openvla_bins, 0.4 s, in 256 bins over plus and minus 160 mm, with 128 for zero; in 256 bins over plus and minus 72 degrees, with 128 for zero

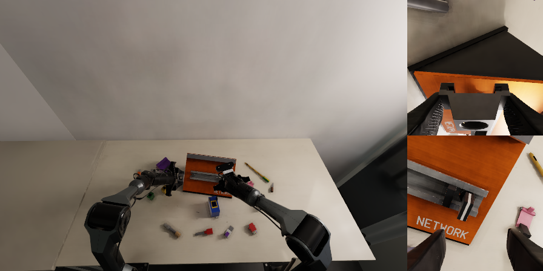R 129 226 858, 9 21 97, 96 -28 -3, 58. L -121 219 921, 55 16 82, 12 -99 11, 58. Camera 926, 2 -67 -74

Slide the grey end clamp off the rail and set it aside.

121 151 121 103 100 84 241 118 205 106 81 114 112 144
